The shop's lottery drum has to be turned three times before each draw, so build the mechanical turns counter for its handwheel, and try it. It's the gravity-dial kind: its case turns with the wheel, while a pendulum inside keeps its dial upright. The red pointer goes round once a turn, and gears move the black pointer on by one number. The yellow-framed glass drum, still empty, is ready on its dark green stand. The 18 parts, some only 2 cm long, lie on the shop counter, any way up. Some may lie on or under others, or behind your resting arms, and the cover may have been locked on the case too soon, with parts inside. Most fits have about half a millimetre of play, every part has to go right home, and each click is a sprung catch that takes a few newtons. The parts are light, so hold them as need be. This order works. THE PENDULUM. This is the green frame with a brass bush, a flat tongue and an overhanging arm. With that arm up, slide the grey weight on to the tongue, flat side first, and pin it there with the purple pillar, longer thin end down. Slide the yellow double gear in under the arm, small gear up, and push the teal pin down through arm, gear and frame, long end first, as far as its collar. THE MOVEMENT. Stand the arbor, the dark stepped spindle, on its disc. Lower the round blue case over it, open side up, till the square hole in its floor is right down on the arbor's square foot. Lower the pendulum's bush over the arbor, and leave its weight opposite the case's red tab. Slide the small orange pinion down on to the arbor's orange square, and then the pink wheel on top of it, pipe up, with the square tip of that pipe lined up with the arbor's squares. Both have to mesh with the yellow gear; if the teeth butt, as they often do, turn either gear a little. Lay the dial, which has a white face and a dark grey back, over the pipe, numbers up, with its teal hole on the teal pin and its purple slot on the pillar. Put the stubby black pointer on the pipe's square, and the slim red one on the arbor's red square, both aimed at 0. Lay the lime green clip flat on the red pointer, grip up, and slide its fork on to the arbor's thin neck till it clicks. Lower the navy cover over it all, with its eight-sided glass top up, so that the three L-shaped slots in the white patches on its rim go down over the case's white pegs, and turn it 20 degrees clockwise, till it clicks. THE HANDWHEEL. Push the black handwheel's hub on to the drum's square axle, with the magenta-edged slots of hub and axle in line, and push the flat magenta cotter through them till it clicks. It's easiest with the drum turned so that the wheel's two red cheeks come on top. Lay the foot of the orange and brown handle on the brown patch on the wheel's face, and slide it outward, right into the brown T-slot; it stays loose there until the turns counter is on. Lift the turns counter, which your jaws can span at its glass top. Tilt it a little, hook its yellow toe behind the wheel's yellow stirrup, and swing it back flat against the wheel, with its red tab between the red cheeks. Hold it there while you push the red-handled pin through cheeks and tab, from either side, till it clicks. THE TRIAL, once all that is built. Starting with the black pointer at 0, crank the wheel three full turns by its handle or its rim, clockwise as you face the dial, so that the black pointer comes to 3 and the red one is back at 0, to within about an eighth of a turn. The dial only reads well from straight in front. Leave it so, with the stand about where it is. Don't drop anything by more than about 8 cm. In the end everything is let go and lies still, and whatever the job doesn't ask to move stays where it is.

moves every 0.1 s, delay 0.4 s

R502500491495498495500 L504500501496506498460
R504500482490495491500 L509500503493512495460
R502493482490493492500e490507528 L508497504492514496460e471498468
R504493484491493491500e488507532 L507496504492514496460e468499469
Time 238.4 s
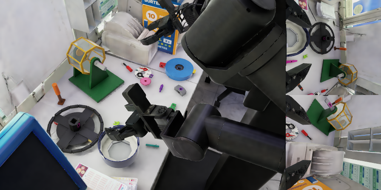C550 R496672477422559521526501596103e624620433 L474673366433559545555499584103e585599296

R509494485495490491500 L508497504491515496460
R510492483497488493500 L506496505492514496460
R515495481499486493500 L506496505492514496460
R516495482500485493500 L505495505493515496472
R518495481502484494500e504488538 L505495505493515496486
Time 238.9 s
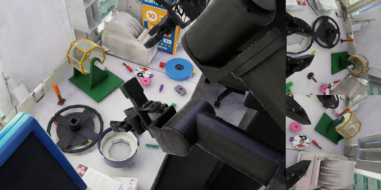C550 R500673467432574501517515597103e620623443 L480674367449571549571502570049e575599286

R519494483504484495500e507485538 L505496504492514496500
R522497485506484494460 L506496507492514496500
R522498483506484494460 L505495507493515497500
R513498489504490497460 L500495506497509499500
R511498491504492498460 L499496504496508499500
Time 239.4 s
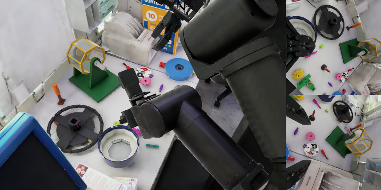C550 R509670457444581484493515599103e620620458 L486675368470583548587502550000e558602279

R514498490505491497460 L506499503495509497500
R515498491505491497460e499487523 L501496505496509499500
R507498495503494499460e499489518 L500498503498505499500
R505499499503496499471 L497497503e486498499
R506499497503495499485 Le491497498
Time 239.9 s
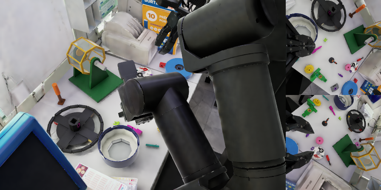C550 R517669450454587481474507596050e621614470 L490674369486589543595500532000e540606277

R506498496503495499500 L495500498
R505498496503496499500 L498500499
R506499496502496499500e495492515
R506499497502495499500e495490517
R504499503503497499500
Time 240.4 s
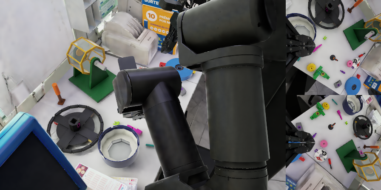C550 R522669448459589481464503593000e621610477 L490673371490591541597499526000e531606277

R502499499
Re497498505 Le495497498
Re498498505 Le495497498
R499500504 L497500499
R499500503
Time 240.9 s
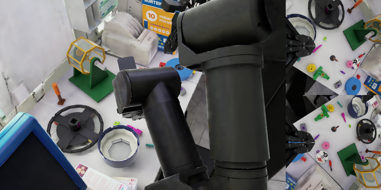C550 R525668446462591482458500591000e619607482 L490673370489591541597500526000e531606277

R499500502
hold
hold
hold
hold
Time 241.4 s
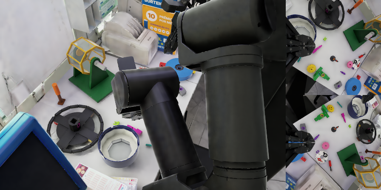C550 R525668446461590482458500591000e619606483 L490673370489591541597500526000e530605277

R508513496501497499540
R515525491502495498540
R524532486501494496540
R517520489500496497540e500485513
R517521490500496497530e498487513
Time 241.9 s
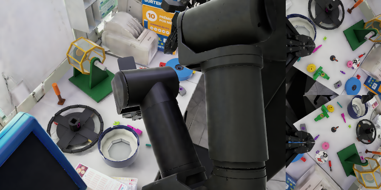C550 R524669446461590482457500590004e619606484 L490673370489591541597500526000e530605277

R515525491501495498519
R522531486501494497508
R514519490500496498500
R515519489500496497500
R515524489501495498500
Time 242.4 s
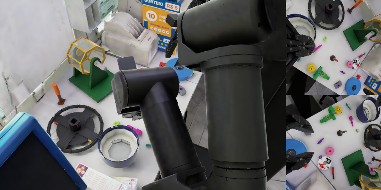C550 R531681442465592481450499587064e620599489 L490673370489591541597500526000e530605277

R519526486500494497500
R514518490500496498500
R507516492
R504516493500498499500
R504515492
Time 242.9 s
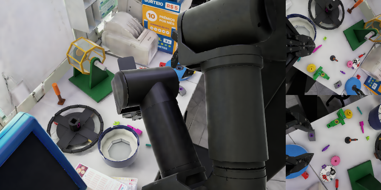C550 R539693437470593481443499582068e619599490 L490673370489591541597500526000e530605277

R501511494
R502509494499499500500
R501507495
R501507495
R501507495500499500500
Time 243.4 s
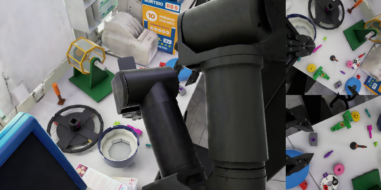C550 R543701434473594480440499580068e618601489 L490673370489591541597500526000e530605277

R501507495
R501505495
R500502496
R499500497
R499500498
